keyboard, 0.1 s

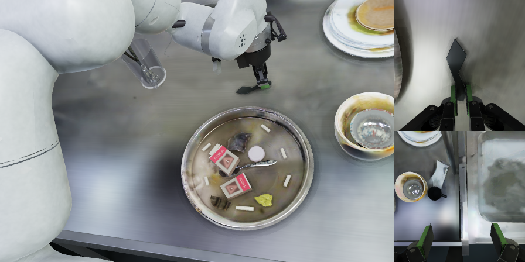R 417 337 260, 8 90 43, 98 0 -18, 88. L -14 703 648, 2 100 7, -3 -7 100, 16. Camera 721, -23 78 58, 96 28 0

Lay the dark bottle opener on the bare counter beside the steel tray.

L> x16
